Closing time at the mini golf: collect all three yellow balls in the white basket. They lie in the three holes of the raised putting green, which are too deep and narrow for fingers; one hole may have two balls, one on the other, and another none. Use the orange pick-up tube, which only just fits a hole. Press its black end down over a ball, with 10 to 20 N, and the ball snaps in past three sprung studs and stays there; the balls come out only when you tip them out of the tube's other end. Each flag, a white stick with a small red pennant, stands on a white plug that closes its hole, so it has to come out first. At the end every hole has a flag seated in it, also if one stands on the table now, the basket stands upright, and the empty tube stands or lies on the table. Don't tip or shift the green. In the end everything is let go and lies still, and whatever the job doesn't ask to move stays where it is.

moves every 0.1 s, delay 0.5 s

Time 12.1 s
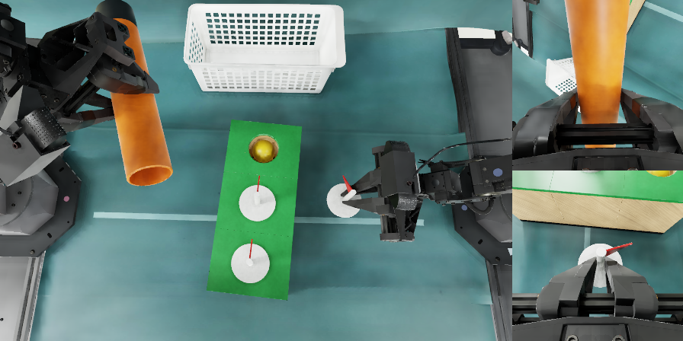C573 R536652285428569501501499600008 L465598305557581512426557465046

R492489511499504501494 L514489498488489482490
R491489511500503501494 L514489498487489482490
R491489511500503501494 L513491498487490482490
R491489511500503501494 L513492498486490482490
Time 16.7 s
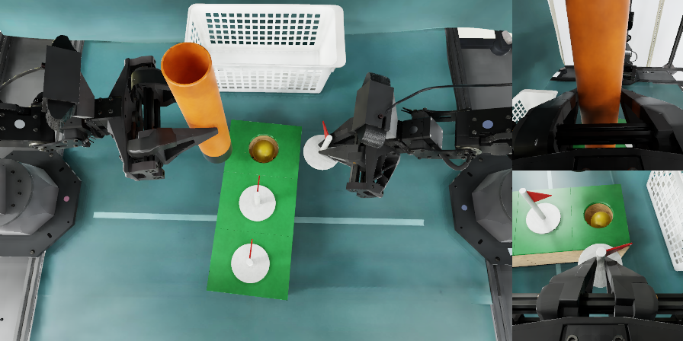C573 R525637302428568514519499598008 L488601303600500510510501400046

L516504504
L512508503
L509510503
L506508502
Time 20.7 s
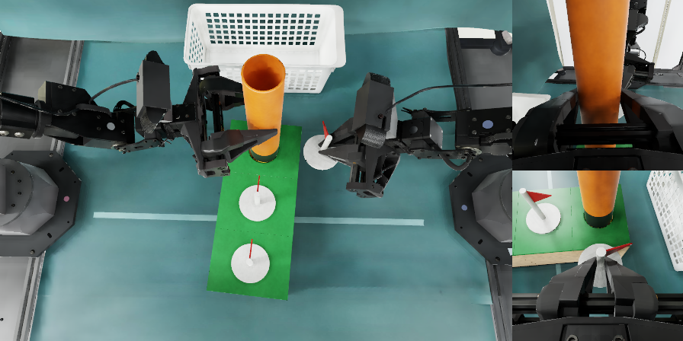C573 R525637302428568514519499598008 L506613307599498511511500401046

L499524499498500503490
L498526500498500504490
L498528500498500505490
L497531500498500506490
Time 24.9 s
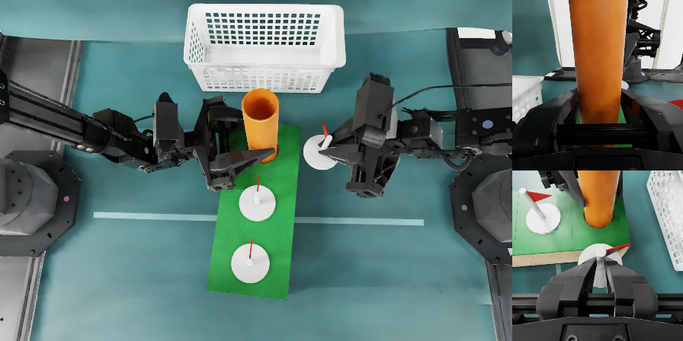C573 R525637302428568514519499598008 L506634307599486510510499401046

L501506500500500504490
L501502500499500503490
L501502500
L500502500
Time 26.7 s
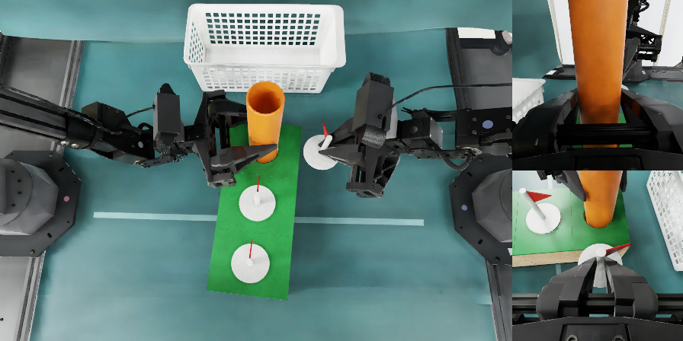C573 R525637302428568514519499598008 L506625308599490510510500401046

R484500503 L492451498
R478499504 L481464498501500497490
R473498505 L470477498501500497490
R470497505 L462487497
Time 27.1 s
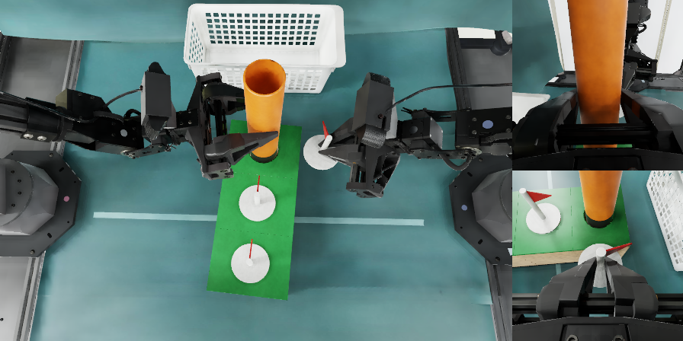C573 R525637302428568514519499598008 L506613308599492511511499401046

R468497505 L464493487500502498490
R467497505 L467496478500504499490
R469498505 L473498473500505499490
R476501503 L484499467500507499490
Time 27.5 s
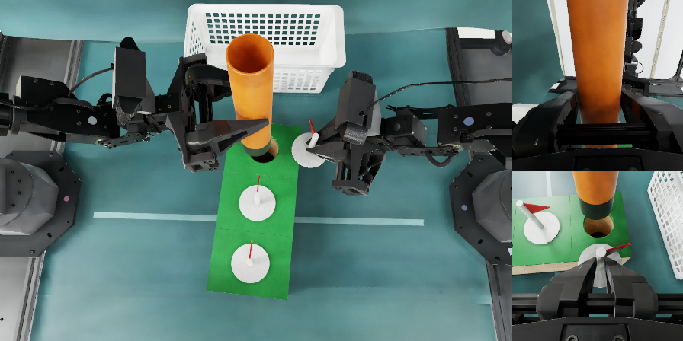C573 R518637304429569514519499598008 L499602307599491510510500401046

R483503502 L492500467500507499490
R487504501 L497499469500506499490
R489502500 L498499474500505499490
R491500500 L499499480500504499490
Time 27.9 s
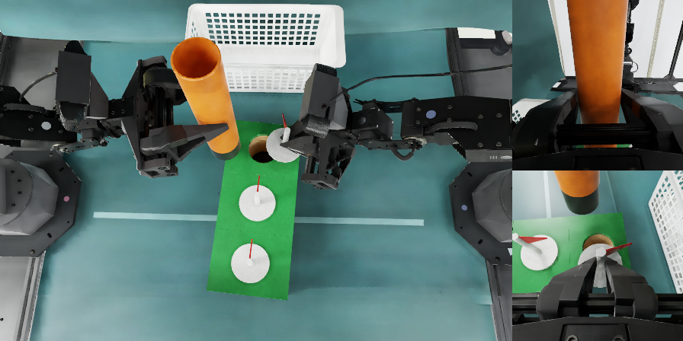C573 R507637306429569515519499598008 L487601302599490508508500400046

R494501499 L499500485500504499490
R497502499 L499499487500503499490
R498501499 L500498488500503499490
R499502498 L500498487500503499490
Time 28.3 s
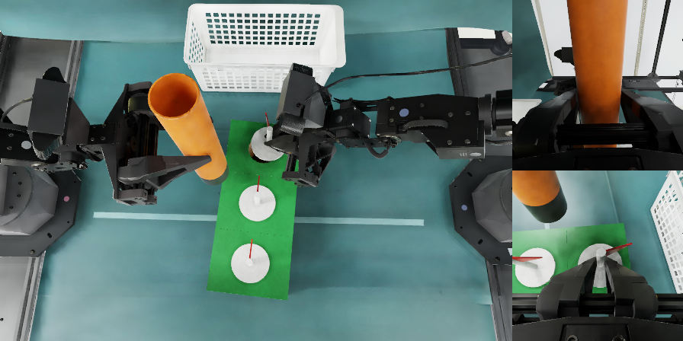C573 R502639307429569515519499598008 L485601291599490501501500400046

R500503498 L500498488
R501504498 L500498489500502499490
R502504498 L500499490
R502504498 L500499494
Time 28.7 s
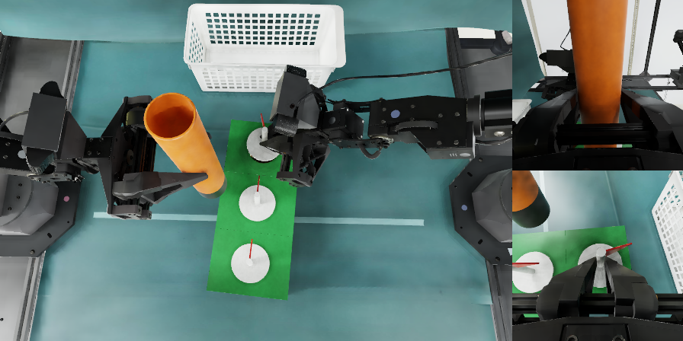C573 R501640307429569515519499598008 L484602287599490498498499400046

R503503498 L501499496
R502502498 L501498498
R503502498 L501498497
R503502498 L501498497
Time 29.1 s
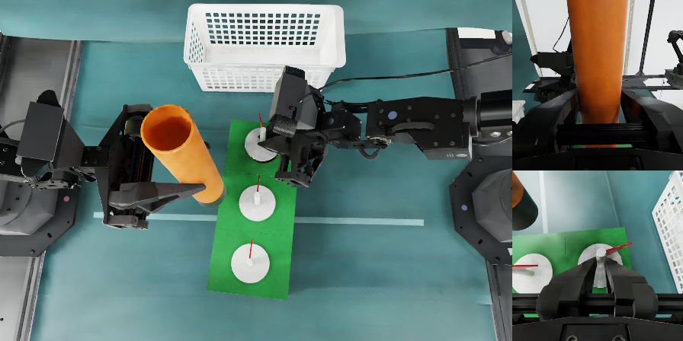C573 R500641307428568515519499598008 L484602284599490496496499400046

R502501498 L501498497
L501499497
L501499499
hold
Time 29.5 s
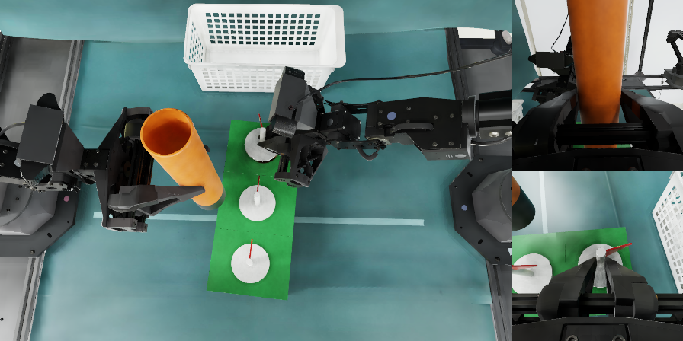C573 R500641307428568515519499598008 L484602284599490496496499400046

hold
hold
hold
hold
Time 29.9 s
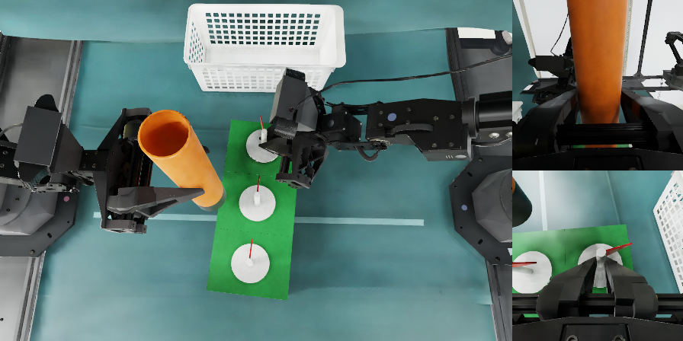C573 R501642307429569515519499598008 L484601283599489495495499400046

R501503500
R501507500
R501506500499500500530
R500505500499500499530
R501505501499500499522
R501505501
R501505502
R500504502
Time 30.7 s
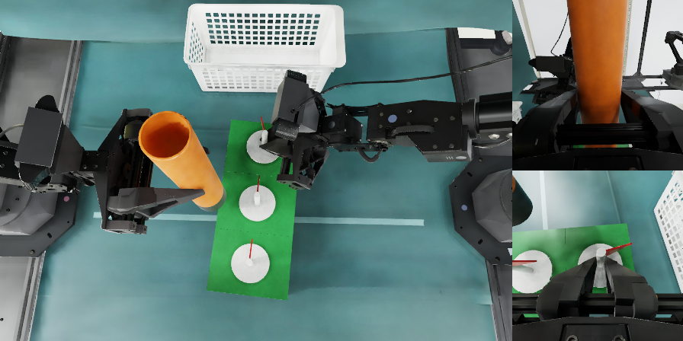C573 R501642306428568514519499598014 L484602283599489495495499400046

R500504502
R515501498
R529497495
R525493495
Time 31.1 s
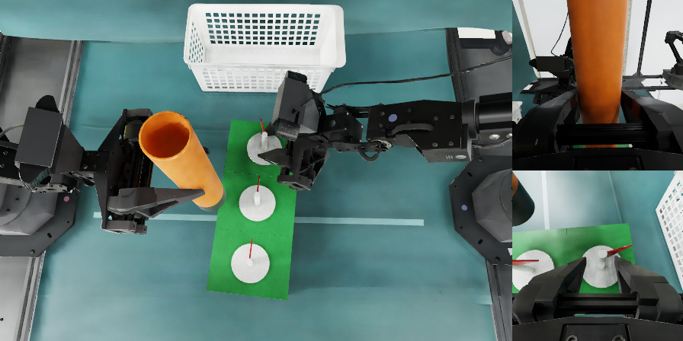C573 R501642306428568514519500598036 L484602283599490495495499400046

R519491484501497507500
R517492472502493512500
R512493473501493511500
R503494468501492513500
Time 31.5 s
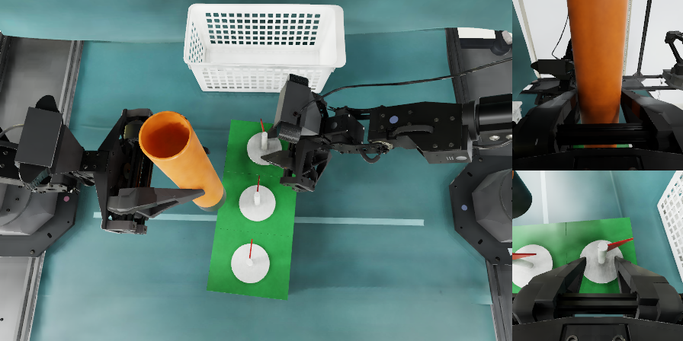C573 R505644305429570513518500598036 L484602283599490495495499400046

R497495465502491517500
R496496471501493513500
R493498469501492513500
R490502468500492514500
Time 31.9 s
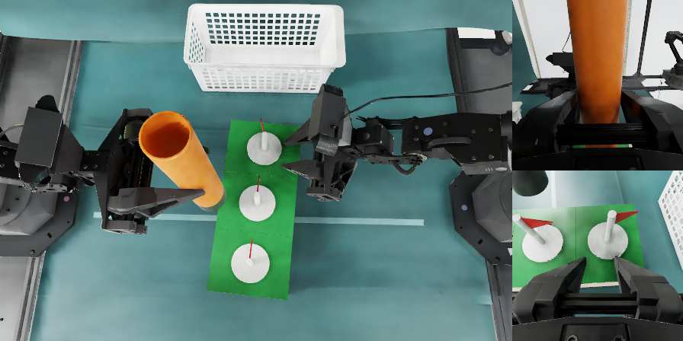C573 R512642299422562511513499599036 L484601283599489495495499400046

R492502475500494511500
R482506482500496506500
R470509492500498502500
R473506496
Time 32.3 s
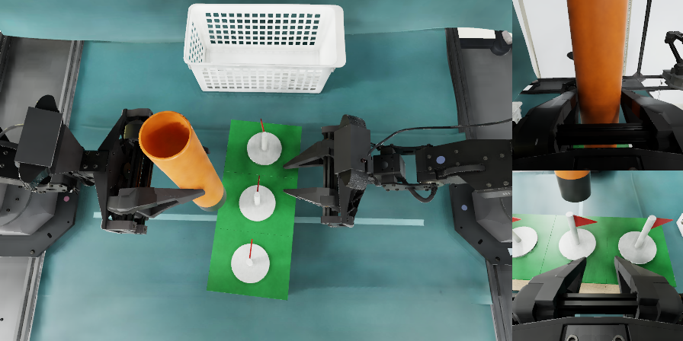C573 R510640289412548504504499600036 L484601283599489495495499400046

R478501497
R480499498
R485498498500500501464
R491498499500500501464
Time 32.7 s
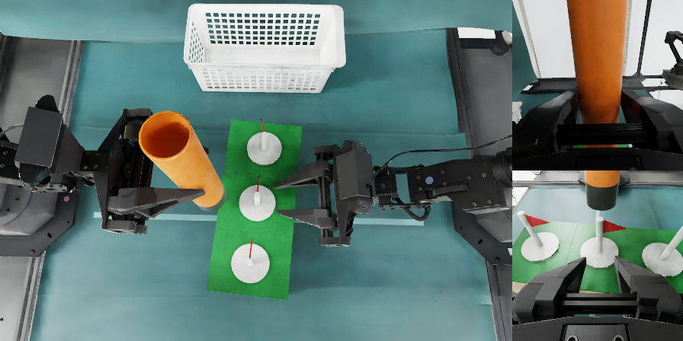C573 R504642282408539499498500600036 L484601283599489495495499400046

R496498499500499501478
R497498498500499501494
R497499498500500500494
R497498499499500500494
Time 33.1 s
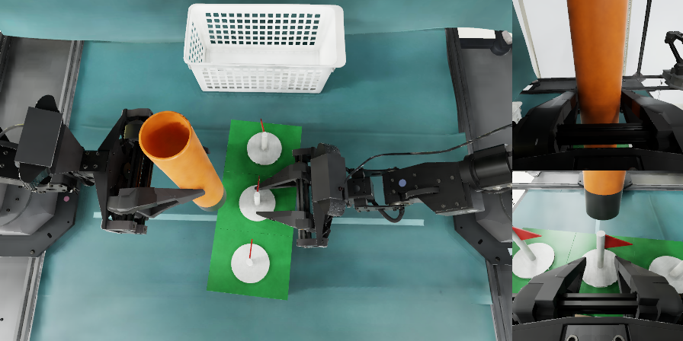C573 R498643281408539499498499600022 L484601283599489495495499400046

R500487499
R503476499
R518476501
R531481502
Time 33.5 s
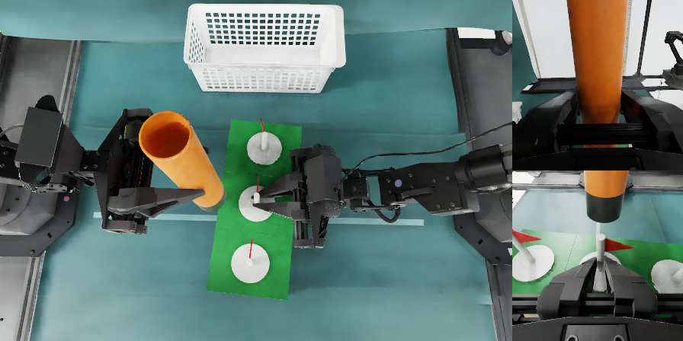C573 R497643281408539498498499600007 L484601283599489495495499400046

R536492503
R536497502
R533499503
R529500503
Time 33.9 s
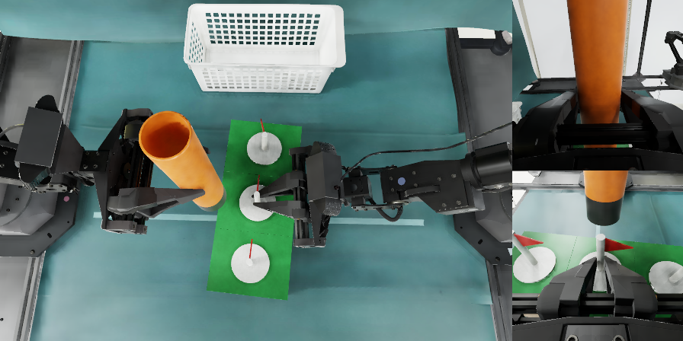C573 R499638281408539498497499600007 L484601283599489495495499400046

R524500503
R520501504
R517502504
R514502503
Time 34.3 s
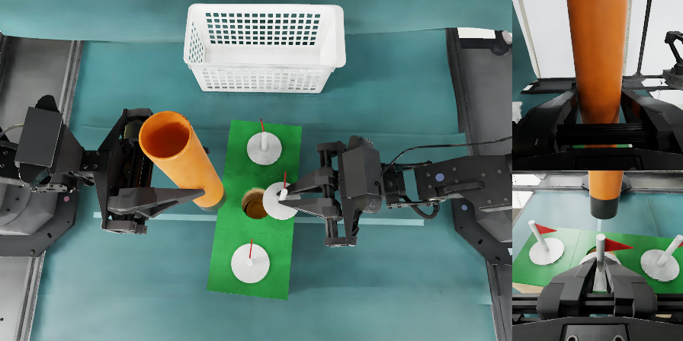C573 R510636281408538497497499600007 L484601283599489495495499400046

R512502503
R512503503
R512503503
R511503503
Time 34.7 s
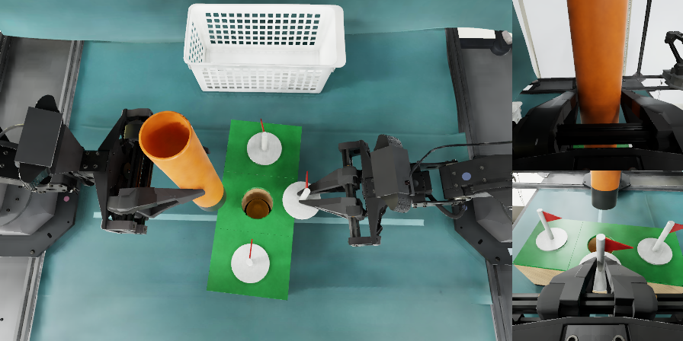C573 R517636281408538497496499600007 L484601283599489495495499400046

R509503503
R506503503
R504504503
R504505502
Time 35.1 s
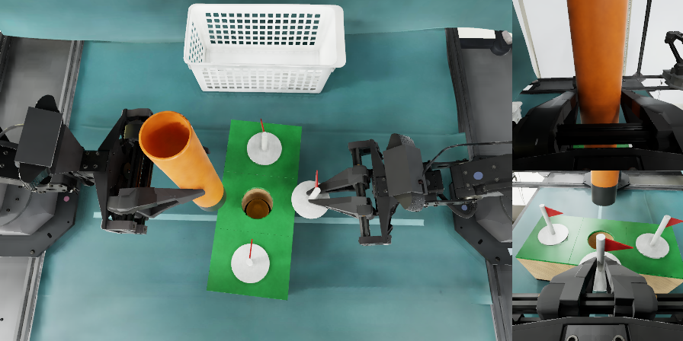C573 R520635281407538497496499600007 L484601283599489495495499400046

R504505502
R503504502
R502502502
R501502502
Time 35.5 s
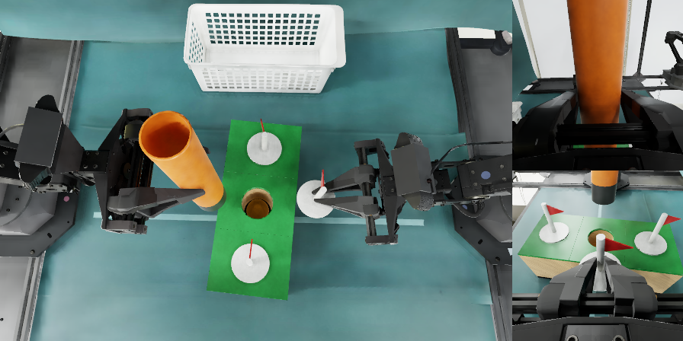C573 R522635281407537497496499600007 L484601283599489495495499400046

hold
hold
hold
L514501499501501500490
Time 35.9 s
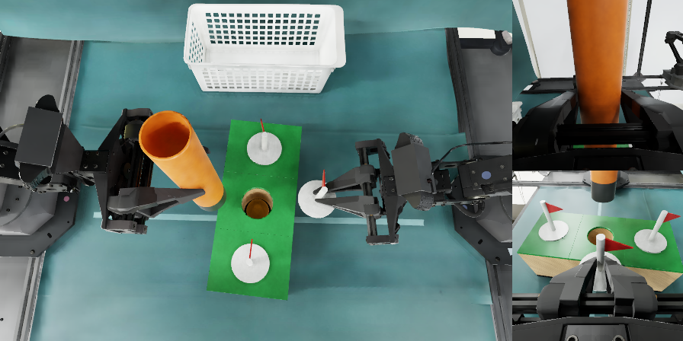C573 R522636282408538497497499600007 L484601283599489495495499400046

L526502498501501501490
L536500498
L538499498501501501490
L534498499
L524498499
L517504499
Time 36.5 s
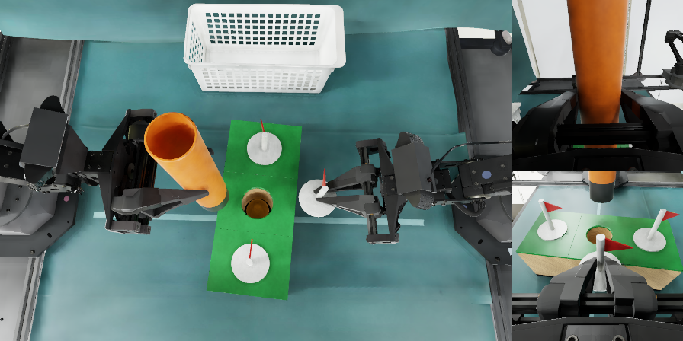C573 R522636282408538498497499600007 L488602283599491494494500400046

L512508499
L509509499500500500490
L507505499
L504504499
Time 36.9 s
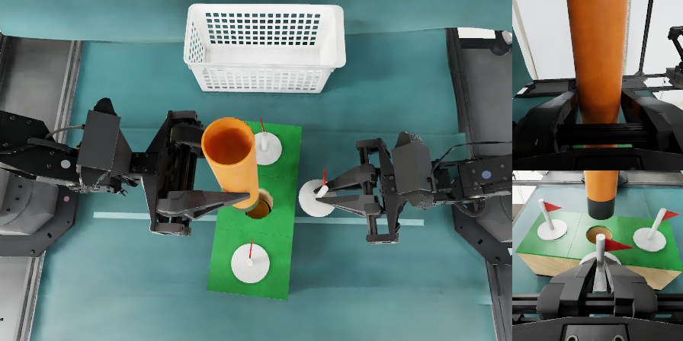C573 R522636282408538498497500600007 L500603282599492494494501400046

L501504500
L500504500
L499505500
L499507500
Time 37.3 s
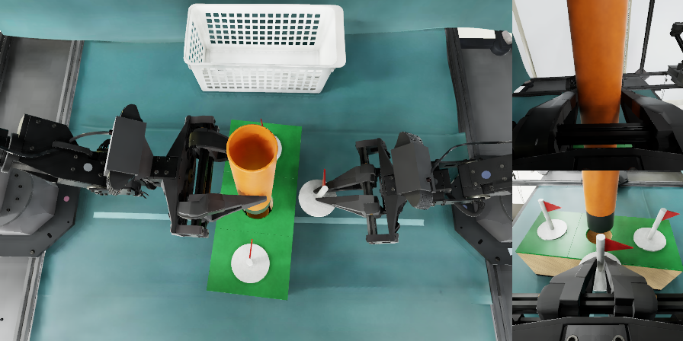C573 R522636282408538498497500600007 L504607282600494493493501400046

L498506500
L497504500
L496502500
L496502500
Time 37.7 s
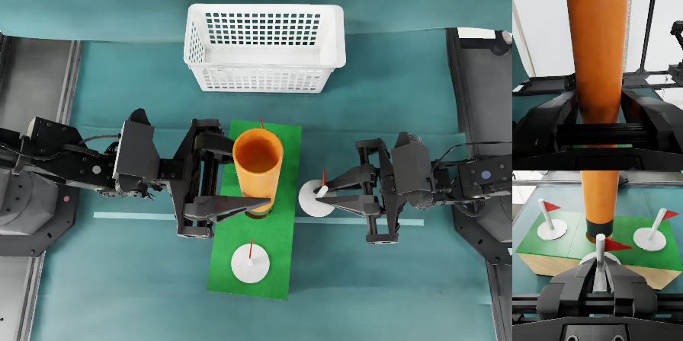C573 R522636282408538498497500600007 L505609282600493493493501400046

L497502500
L496503500
L497502500
L498500500
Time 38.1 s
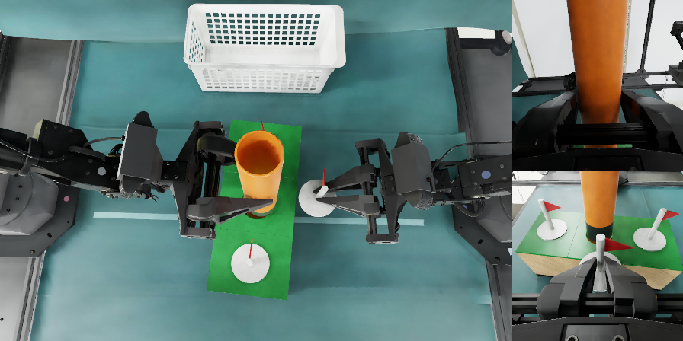C573 R522636282408538498497500600007 L505610282599492493493501400046

hold
L499498500
L499498500
L499497500
L499497500
hold
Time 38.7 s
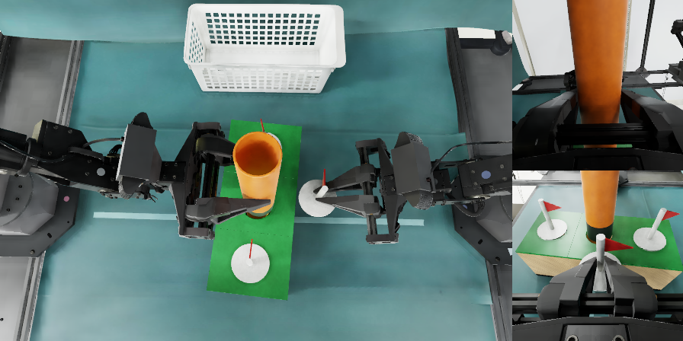C573 R522636282408538498497500600007 L504611282600493493493501400046

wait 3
L500504499
L499507499
L499511499
L501515499
L501517499
L501517499
L501517499
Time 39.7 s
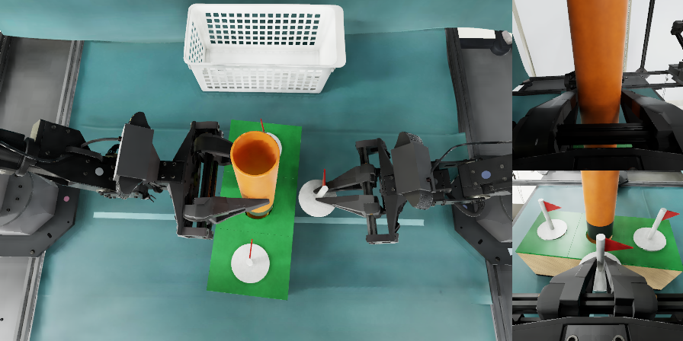C573 R522636282408538498497500600007 L504610282599491493494501400046

L501521499500500503490
L500524499500500504490
L499523500500500504490
L499519500
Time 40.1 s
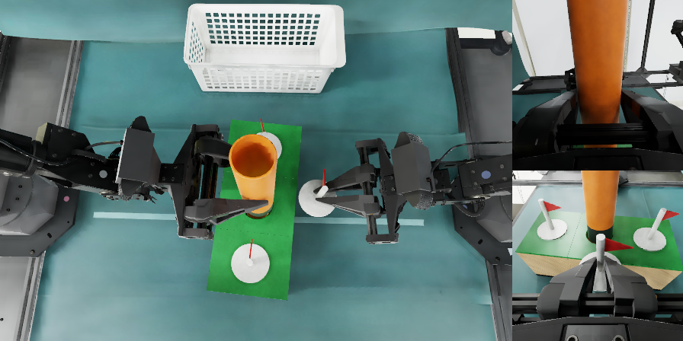C573 R522636282408538498497500600007 L504612282599490494494501400046

L500519500
L500518500
L499518501
L499518500
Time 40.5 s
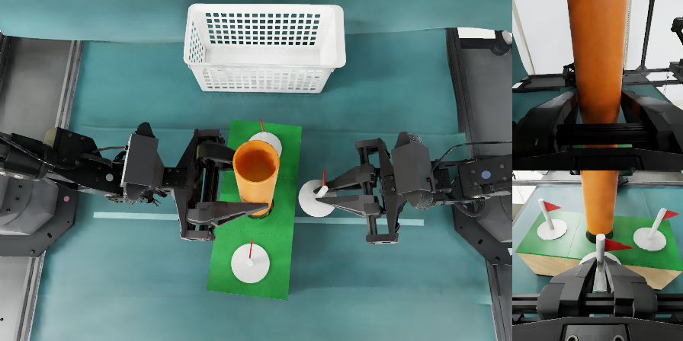C573 R522636282408538498497500600007 L504617282599491493493501400046

L499518501
L499518501
L499518501
L499518501
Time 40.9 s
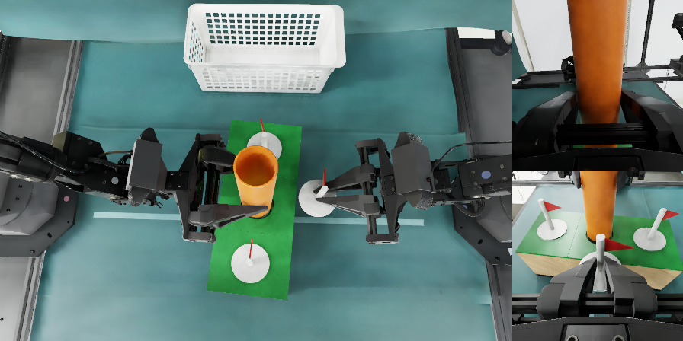C573 R522636282408538498497500600007 L504621282599492493493501400046

L499518501
L499519501
L499519500
L499521500
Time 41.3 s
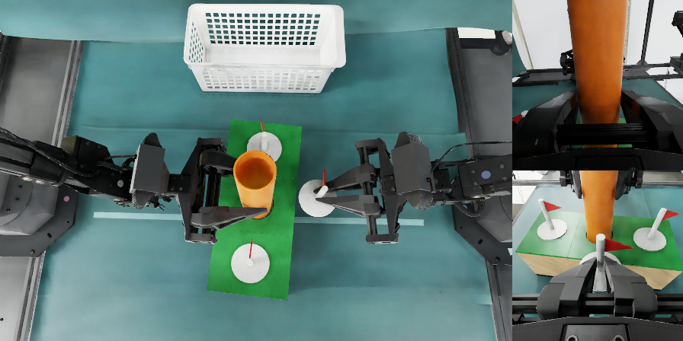C573 R522636282408538498497500600007 L503625282599491493493501400046

L499523500499500503490
L499525501500500504490
L499523500500500504490
L499521501500500504490
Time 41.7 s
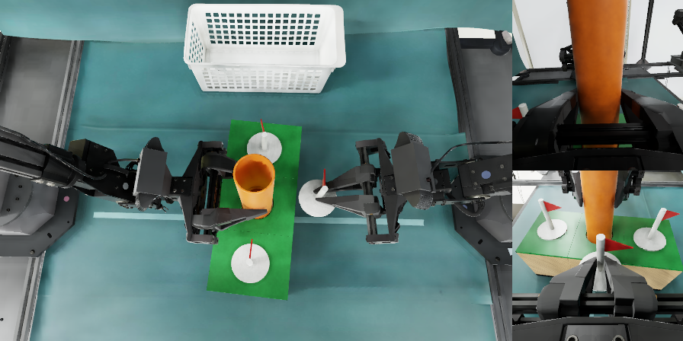C573 R522636282408538498497500600007 L504627282599490493493501400046

L499516501499500503490
L500512501
L501505501
L503501501
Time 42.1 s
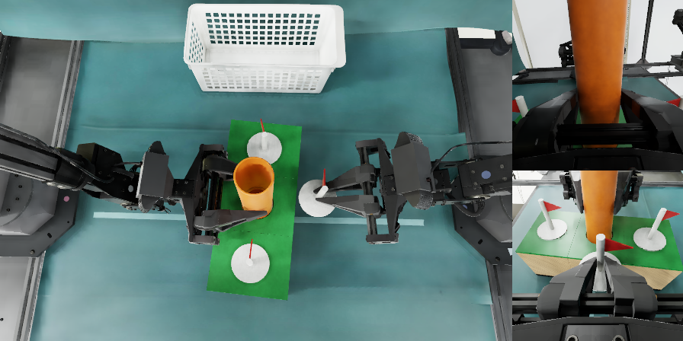C573 R522636282408538498497500600007 L504631282599490493493501400046

L503500501
L502499501
L502499501
L502499501
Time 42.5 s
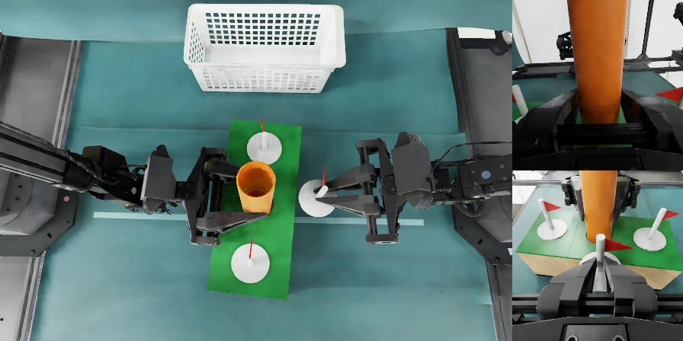C573 R522636282408538498497500600007 L504634282599491493493501400046

L502499501
L502499501
hold
hold
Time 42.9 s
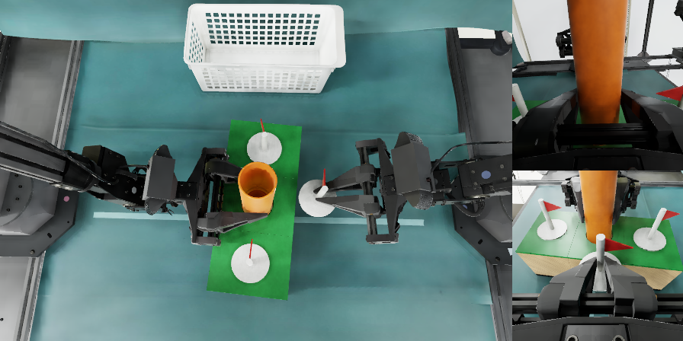C573 R522636282408538498497500600007 L504634282600493493493501400046

hold
hold
hold
hold
hold
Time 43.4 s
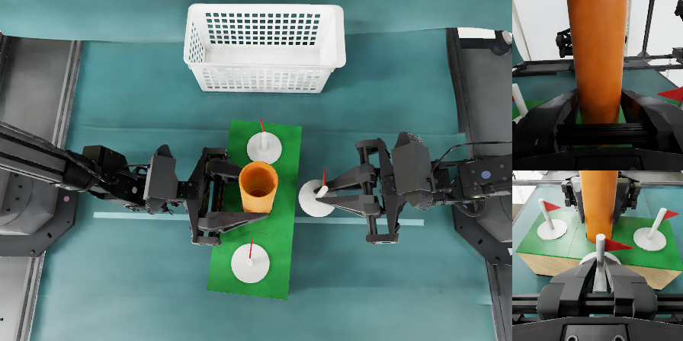C573 R522636282408538498497500600007 L504634282600493493493501400046

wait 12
L500487500500499498490
L501475500500499496490
L501463499500500496490
L501455498500500497490
L501453498
L501453498
L501453498
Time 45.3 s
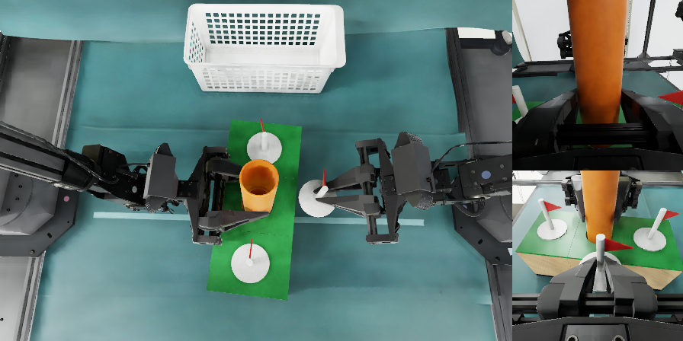C573 R522636282408538497497499600007 L504632282600492494494500400046

L502452498
L501467497
L490472498501501500490
L479473499
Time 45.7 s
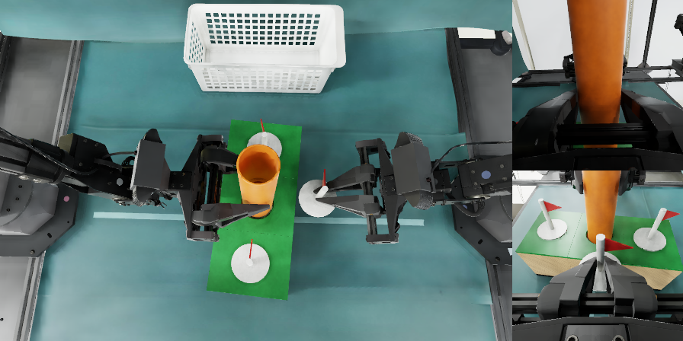C573 R522636282408538497497499600007 L504618282599491495495500400046

L474473499
L468487503501500502490
L463498506501499503490
L460504508502498504490
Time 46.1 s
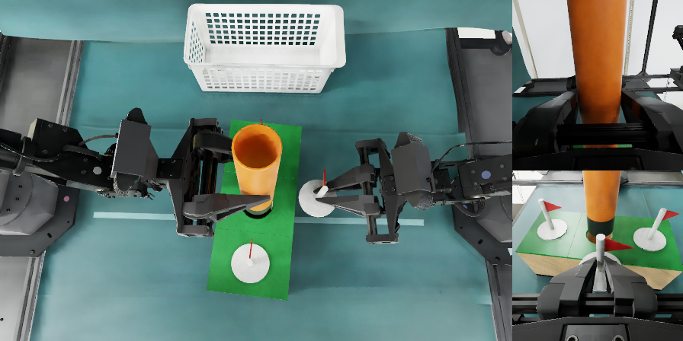C573 R522636282408538497497499600007 L503606283599491495495500400046

L471505506502498503490
L485507517504495509490
L494510531507491515490
R496499500 L500511541509488519490
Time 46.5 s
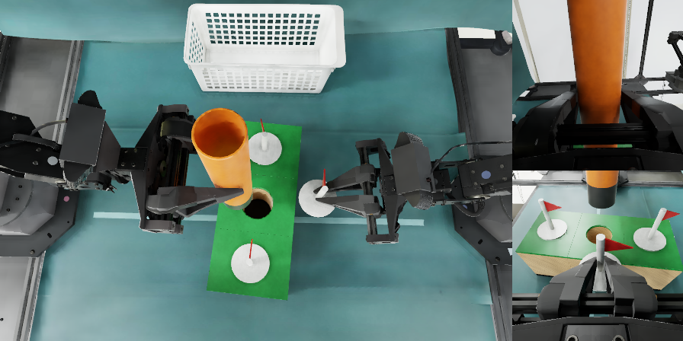C573 R522636282408538497497499600007 L492598283599491495495501400046

R492499500 L504506543510488519490
R486499500 L506503542508489519490
R481497499 L506503542507490519490
R485496499 L505501529504493513490
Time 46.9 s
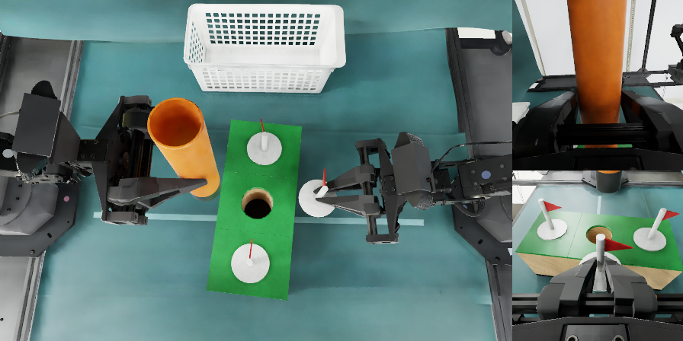C573 R522636282408538497497499600007 L484600289600501500500504400046

R483495499 L506504529504494514490
R480495499 L507507532505494517490
R483495499 L507505528504495513490
R482495499 L506506531503495514490
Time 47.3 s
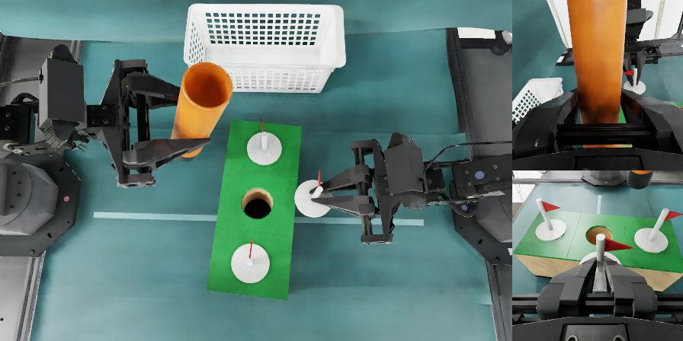C573 R519637282408539498497500600007 L484603304596523516512516402046

R479495498 L507508534503496516490
R481495498 L506508530502497514490
R480494498 L506509533500497515490
R478494498 L507510535500497516490
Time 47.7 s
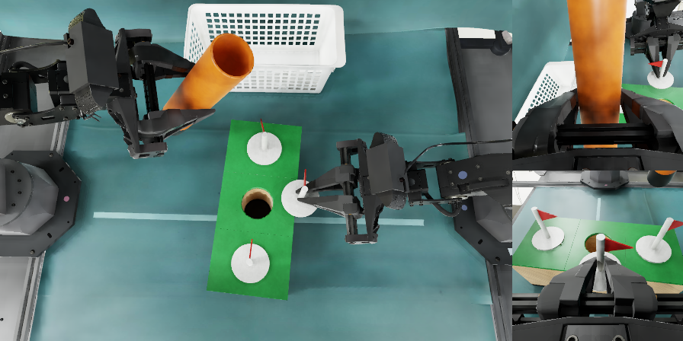C573 R514637282408539498497500600007 L484605314589538525517522404046

R480494498 L506509532500497514490
R482494498 L505511534499497515490
R482494498 L506512536499498517490
R484494498 L506512533499498515490
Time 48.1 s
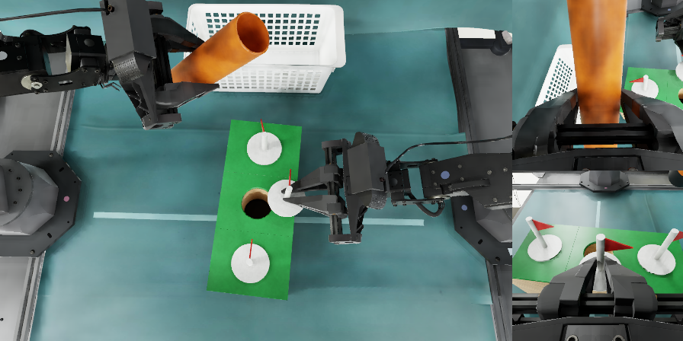C573 R508637282408539498498500600007 L485608324580553529516528405046

R487498498 L505512534499499515490
R489501498 L506513536498500516490
R490500498 L505513534497500515490
R493499498 L504512534497500513490
